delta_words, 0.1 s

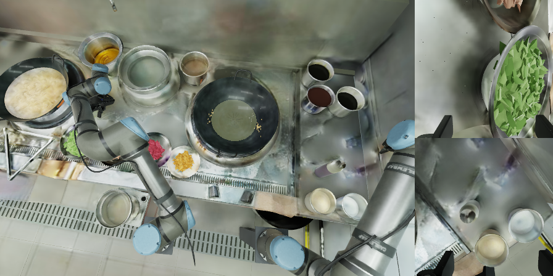R 653 725 183, 3 100 1, 70 -1 -71, 88. L -661 1112 524, -35 69 -63, -28 -72 -63, 87. Camera 1207, 0 94 35, 100 0 0

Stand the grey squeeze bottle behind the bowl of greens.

R right 0 open 1 L right 10 up 2 away 3 tipaway 1 open 1
